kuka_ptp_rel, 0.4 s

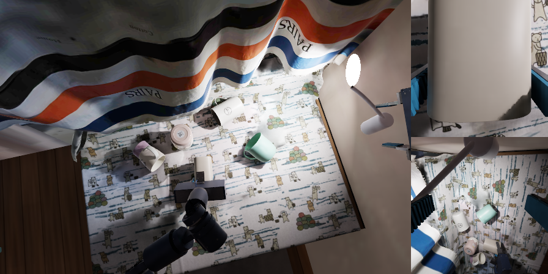R joints -87 -108 -109 108 -157 -66 -115, 380 -393 416, 29 0 -96, -96 1 -29, 91. L joints -99 -110 157 -98 15 102 -56, 379 63 51, 34 -16 -93, -15 -98 12, 70. Camera 298 76 1028, 24 -5 -97, -22 -98 0

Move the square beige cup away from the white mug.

L: PTP_REL {A1 8.66, A2 4.02, A3 1.36, A4 -14.94, A5 4.59, A6 5.72, A7 8.47}
L: GRIP(29.5)
